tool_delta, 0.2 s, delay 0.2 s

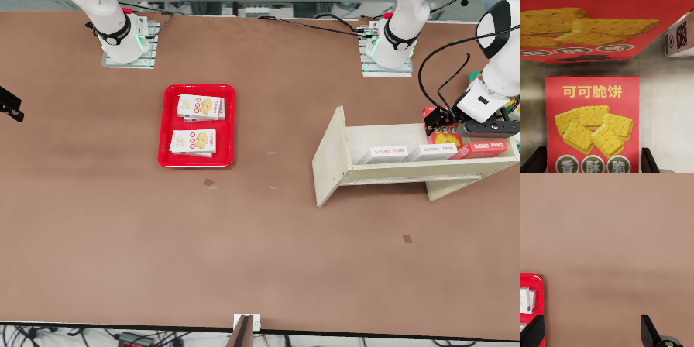R -559 607 329, 0 100 -3, -100 0 -2, 89. L 504 768 378, -1 100 -7, -100 -1 1, 89. Camera 1045, 0 95 32, 100 -1 0

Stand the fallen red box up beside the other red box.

L500500499500500499486
